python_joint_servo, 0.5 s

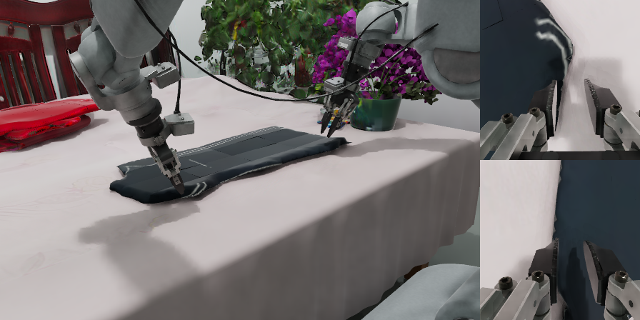R joints -56 54 -7 111 -38 -39 -65, 358 -83 64, 23 27 -94, 97 -5 23, 24. L joints 25 -18 43 -77 -3 -25 47, 364 392 41, 8 -40 -91, -95 24 -19, 24. Camera -318 837 381, 70 -63 -33, -67 -74 0
right.servo_j([-0.973, 0.948, -0.118, 1.933, -0.659, -0.688, -1.142])
right.gripper.move(0.024)
left.servo_j([0.435, -0.311, 0.759, -1.345, -0.058, -0.431, 0.814])
left.gripper.move(0.024)

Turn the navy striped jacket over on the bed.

right.servo_j([-1.054, 0.937, 0.046, 2.082, -0.650, -0.665, -1.255])
right.gripper.move(0.084)
left.servo_j([0.416, -0.123, 0.741, -1.752, 0.061, -0.080, 0.782])
left.gripper.move(0.085)
